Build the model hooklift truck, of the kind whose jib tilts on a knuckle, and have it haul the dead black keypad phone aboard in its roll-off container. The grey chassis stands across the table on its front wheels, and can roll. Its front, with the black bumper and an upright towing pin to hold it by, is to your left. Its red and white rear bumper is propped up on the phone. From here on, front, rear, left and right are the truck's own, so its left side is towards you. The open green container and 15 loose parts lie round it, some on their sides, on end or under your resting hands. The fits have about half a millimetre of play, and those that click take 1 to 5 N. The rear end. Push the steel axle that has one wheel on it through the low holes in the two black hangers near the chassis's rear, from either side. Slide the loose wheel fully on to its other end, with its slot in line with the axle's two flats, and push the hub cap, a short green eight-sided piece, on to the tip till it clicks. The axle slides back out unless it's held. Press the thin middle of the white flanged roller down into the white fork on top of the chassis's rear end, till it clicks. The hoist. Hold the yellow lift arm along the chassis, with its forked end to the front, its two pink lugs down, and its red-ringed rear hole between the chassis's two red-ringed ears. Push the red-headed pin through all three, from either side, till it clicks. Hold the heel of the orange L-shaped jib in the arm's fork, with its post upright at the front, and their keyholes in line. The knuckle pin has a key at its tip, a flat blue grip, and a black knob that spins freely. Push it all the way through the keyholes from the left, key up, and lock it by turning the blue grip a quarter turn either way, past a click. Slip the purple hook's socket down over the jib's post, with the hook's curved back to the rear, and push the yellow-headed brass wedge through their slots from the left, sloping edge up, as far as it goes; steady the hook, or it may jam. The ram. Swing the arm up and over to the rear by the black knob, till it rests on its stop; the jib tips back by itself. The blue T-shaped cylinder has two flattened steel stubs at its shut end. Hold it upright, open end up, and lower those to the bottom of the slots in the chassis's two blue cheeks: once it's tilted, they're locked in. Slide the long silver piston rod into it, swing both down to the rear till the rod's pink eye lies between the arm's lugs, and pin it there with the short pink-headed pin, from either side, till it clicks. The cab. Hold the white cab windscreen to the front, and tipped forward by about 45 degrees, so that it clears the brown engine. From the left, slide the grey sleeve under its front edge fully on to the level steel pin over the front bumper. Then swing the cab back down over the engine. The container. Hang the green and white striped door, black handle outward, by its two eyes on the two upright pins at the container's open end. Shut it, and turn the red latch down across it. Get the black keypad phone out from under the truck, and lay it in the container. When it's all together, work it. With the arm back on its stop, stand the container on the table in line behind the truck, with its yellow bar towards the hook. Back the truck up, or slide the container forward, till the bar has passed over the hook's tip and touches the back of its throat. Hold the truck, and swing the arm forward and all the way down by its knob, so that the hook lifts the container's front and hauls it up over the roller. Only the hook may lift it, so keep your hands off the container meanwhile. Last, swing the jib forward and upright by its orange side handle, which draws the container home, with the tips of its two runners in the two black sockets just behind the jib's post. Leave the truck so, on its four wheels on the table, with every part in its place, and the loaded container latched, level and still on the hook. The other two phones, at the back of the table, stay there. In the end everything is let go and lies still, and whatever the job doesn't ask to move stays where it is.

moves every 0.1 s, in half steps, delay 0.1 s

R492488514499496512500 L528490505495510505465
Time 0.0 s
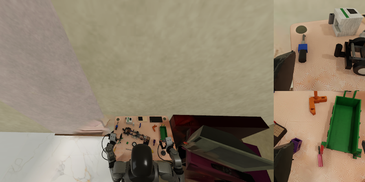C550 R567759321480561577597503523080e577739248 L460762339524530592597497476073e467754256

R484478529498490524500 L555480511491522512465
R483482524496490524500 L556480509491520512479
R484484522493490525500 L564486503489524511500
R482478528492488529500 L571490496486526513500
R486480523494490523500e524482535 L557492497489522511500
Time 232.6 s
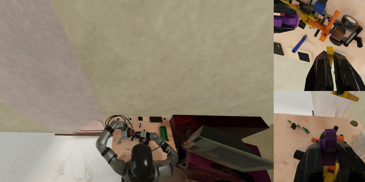C550 R500753333407528523518481596018e573737286 L485745336527596511404528498007e446691298

R478480535488526538490
R479484538488526536490
R481486538489522532490
R485488531494516523490
R486492523496510515490
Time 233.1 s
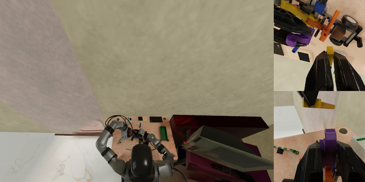C550 R495754340408511538538495592018e565742284 L485745336527596511404528498007e446691298

R483492516499504510490
R484492514500502508490
R482490512502500507490
R481492509503500505490
R481492509
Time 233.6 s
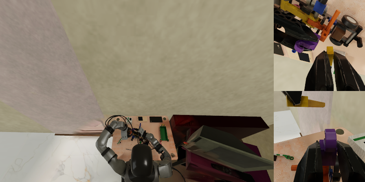C550 R493756343409510540540497591018e562743285 L485745336527596511404528498007e446691298

R481492507
R486490507502498507490
R491486504500498506490
R494486500
R492484500
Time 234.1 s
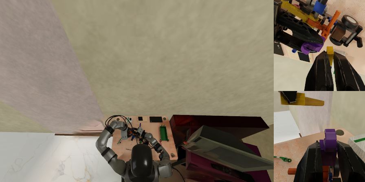C550 R492756344409509540540497591018e560743286 L485745336527596511404528498007e446691298

R492484500
R492484500
R494486500
R496488501
R498492499
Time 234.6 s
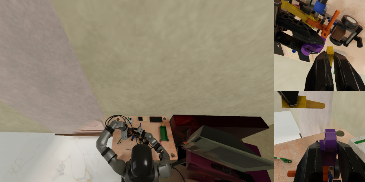C550 R491755344409509540540497592018e560743287 L485745336527596511404528498007e446691298

R498494499
hold
hold
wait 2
R498504499502500501490
R494506498503500503490
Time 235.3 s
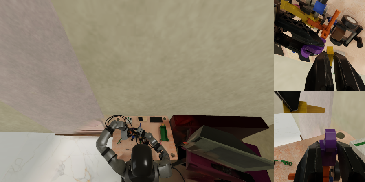C550 R491755344409507540540497592018e559743287 L485745336527596511404528498007e446691298

R496506499
R501508498
R502508499
R502510499
R502510499
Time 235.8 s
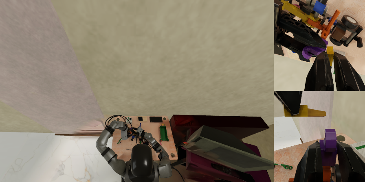C550 R490754344409505540540498592018e559744287 L485745336527596511404528498007e446691298

R502508499
R501506498
R501506498
R501504498
hold
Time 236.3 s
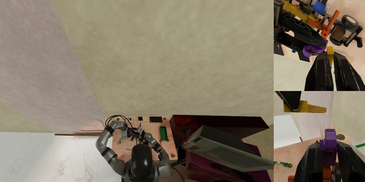C550 R490755344409506540540497592018e559744286 L485745336527596511404528498007e446691298

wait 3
R500502500
R501504498
R501506498
R501506498
R500506500
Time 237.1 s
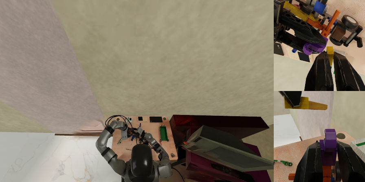C550 R490756344409506540540497592018e558744286 L485745336527596511404528498007e446691298

R500508500500498500490
R500510500
R500512500
R499506502
hold
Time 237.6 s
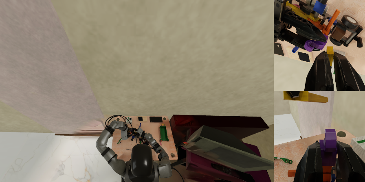C550 R491758344408506540539497592018e558744286 L485745336527596511404528498007e446691298

hold
hold
hold
R500504500
R500510500
R500512500
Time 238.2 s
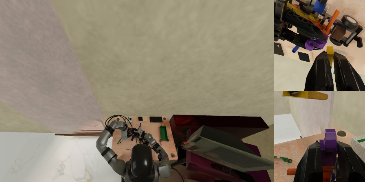C550 R491759344408506539539497592019e557744286 L485745336527596511404528498007e446691298

R502514501
R502514501501500502490
R502512501
R502508501
hold
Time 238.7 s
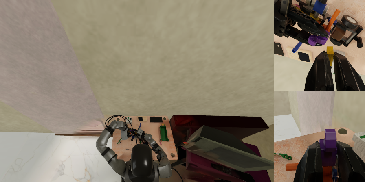C550 R491762344408504539539497592019e556745286 L485745336527596511404528498007e446691298

hold
hold
hold
R499500502500500500514
R499500502500500500508
R500500500500500500506
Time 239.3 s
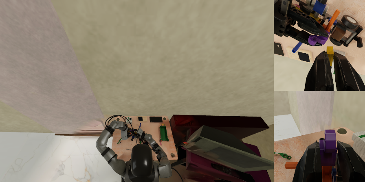C550 R491762344408504539539497592027e556745286 L485745336527596511404528498007e446691298

hold
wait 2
R510492494497500495500 L498514491509512506494
R522482489496500491500 L499530481515524512494
R523476483495498488500 L496540476520532518494
R521476483492500490500 L497540479521534520494
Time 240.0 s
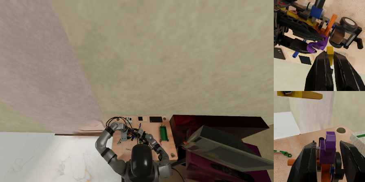C550 R494759342408510539538495592027e560744285 L485750332523596514403521512007e445692297

R511482489493500496500 L497540479521534520494
R504492493 L497540479521534520494
R502500501496502501473 L499540481520534520494
R502500501498502501473 L500536485518530519494
R502500501498502501487 L500528492515524514494
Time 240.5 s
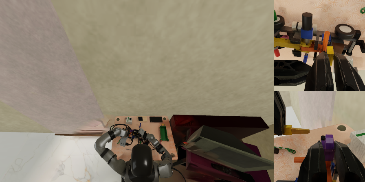C550 R495757341409513538538496592009e564743284 L485758328514596522407505536007e444695297

R502500501498500501492 L502522501510514509494
R502500501498500501492 L502520507505506505494
R504500501499500502492 L504520509
R503500503 L502518509
L499516512
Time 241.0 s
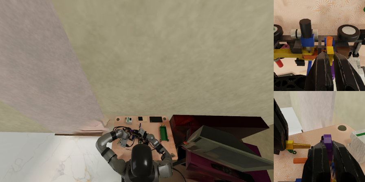C550 R495757341408512538538497592008e564743284 L486762328513596524409502541007e445697299

L499516512
L499516510
L496512507
L495506503
L496504501
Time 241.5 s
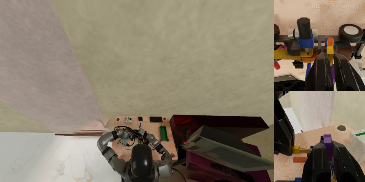C550 R495757341408512538538497592008e564743284 L487764330513596524409502541007e446698300

L496504501
L494504500
L496504501
L496504499
hold
hold
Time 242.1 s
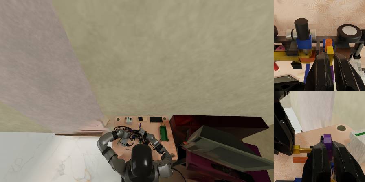C550 R495757341408512538538497592008e564743284 L486764330512596524409501541007e446698300

hold
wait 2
L503500505503502497494
L504500509505502495494
L504500509505502495494
L504498507
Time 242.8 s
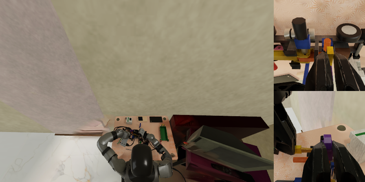C550 R495757341408512538538497592008e564743284 L486765331514596526409502541007e446698300

L503496503
L503496503
L503496503
L503496503
L504498501
hold
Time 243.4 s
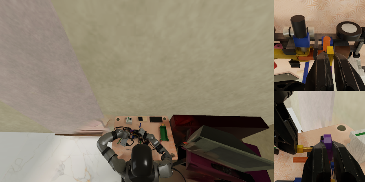C550 R495757341408512538538497592008e564743284 L486764332515595527409502541007e446698300

hold
hold
hold
L502500501
L504500499
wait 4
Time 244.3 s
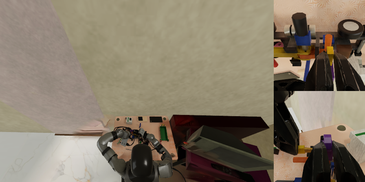C550 R495757341408512538538497592008e564743284 L487764332515595527409502542007e446698301

L502500501
L503500503498502499494
L503498505
L503498505
L503496511
L506496516
L504496516
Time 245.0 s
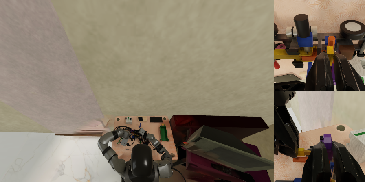C550 R496757341409512539539497592008e564743284 L488765332515596525410502544007e447699301

R499500498 L503494513
R497500495 L503492511
R497502495 L503492511
R499500498 L503492511
R499502498 L503492511
L503492511
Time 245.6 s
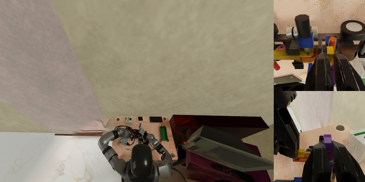C550 R496757342409512539539497592008e564743284 L488765332515596524410503544007e448699302

L501494511
L501494511
L501494511
L500494506
L497492503502500501494
L494492500501502502494
L492492498
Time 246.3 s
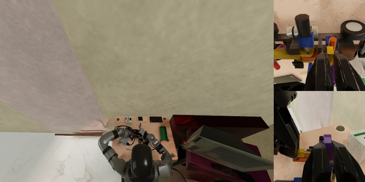C550 R496757341409512539539496592008e564743284 L488764332515596524410503544007e448698302

L494496498
L496498499
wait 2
L496500499
L497502497
L497502497
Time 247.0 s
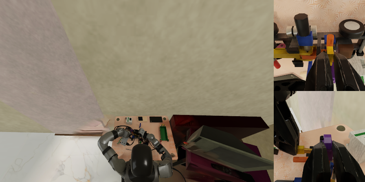C550 R495757341408512538538496592008e564743284 L487764332515596524410503544007e447698301

hold
L496502499
L496504499
L496504499
L496502499
hold
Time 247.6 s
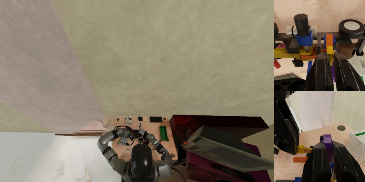C550 R495757341408512538538497592008e564743284 L487764332515596525410502544007e447698301

hold
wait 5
L499504496502496499494
L500508494502492499494
L501506496502492499494
L503502497
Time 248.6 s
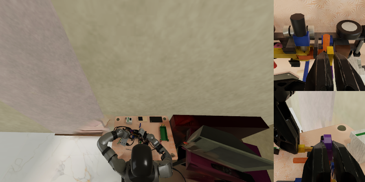C550 R495757341408512538538497592008e564743284 L487764332514595527409501541007e446698300

hold
hold
hold
hold
hold
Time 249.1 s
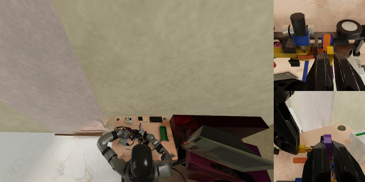C550 R495757341408512538538497592008e564743284 L487764332514595528408501540007e446698300

L502502494
L502504492498502499494
L502502494
hold
hold
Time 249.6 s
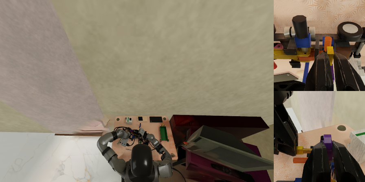C550 R495757341408512538538497592008e564743284 L487765331514595527408502540007e446699300

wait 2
L502500501
L503500503
L503498505501502498494
L502498507
L504498507
L503496513
L506496516
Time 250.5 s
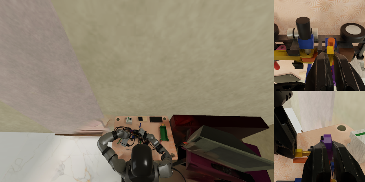C550 R495757341408512538538497592008e564743284 L488765331515596525409503542007e447699301

L507496521
L506496516
L503494513
R497498495 L501492511
R497500495 L503492511
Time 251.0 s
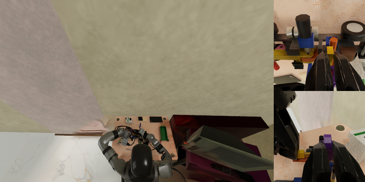C550 R496757342409512539539497592008e564743284 L488765332515596524410503543007e448699302

R499500496 L503492511
R497500497 L501492511
R497500497 L503494511
L504494509
L502494509
L502494509
L502494509
L498494506502500501494
L495494503501502502494
L494494500501504502494
L492494500499504504494
L492496498
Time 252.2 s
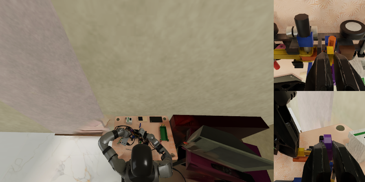C550 R496757341409512539539497592008e564743284 L488764332514596524410503544007e448698302

L494500498
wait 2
L497502497
L495502497
L493504494
L496504493498502499494
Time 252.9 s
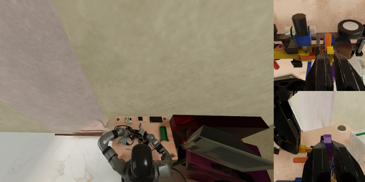C550 R495757340408512537537497593008e564743284 L487764332514596525410502543007e447698301

R505500505 L496506491
R505500505 L496506491
R503500505 L496506491
R503502505 L497506489
R503502503 L497506489
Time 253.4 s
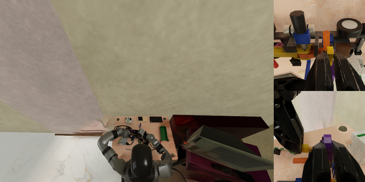C550 R495757340408512537537497593008e564743284 L487764332514596525410502544007e447698301

R503500503 L496506491
R503500503 L498506493
L497504495
L499504496
L499504496
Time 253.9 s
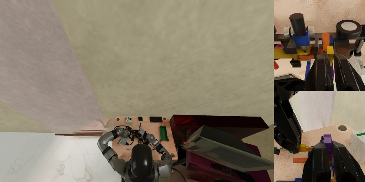C550 R495757341408512538538497592008e564743284 L486764332514596524410502544007e447698301

hold
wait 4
L501500498
hold
L501500496
hold
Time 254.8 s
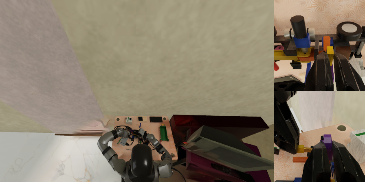C550 R495757341408512538538497592008e564743284 L486764331514596523410502544007e447698301

L502500501
L501500502
L503500505
L503500505
L502498507
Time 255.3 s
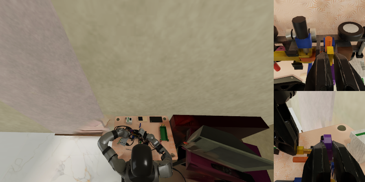C550 R495757341408512538538497592008e564743284 L487765332514596523411502545007e447698301

L502498507
L504498509
L505496512
L504496509
L502496507
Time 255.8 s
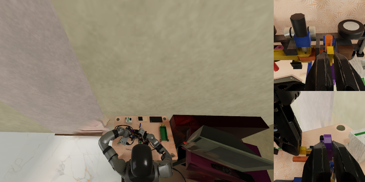C550 R496757341409512539539497592008e564743284 L487765333513596523411502546007e448698302

R497500497 L501496504
R497500497 L501496504
L501496502
hold
hold
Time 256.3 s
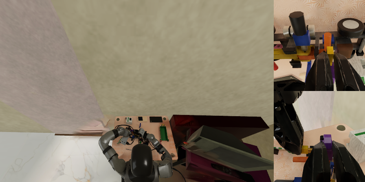C550 R495757341408512538538497592008e564743284 L487765333514596523411502545007e449698302

hold
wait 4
L503500505501498498494
L506500510502496499494
L507500514503492497494
R500500500 L507500512503492497494
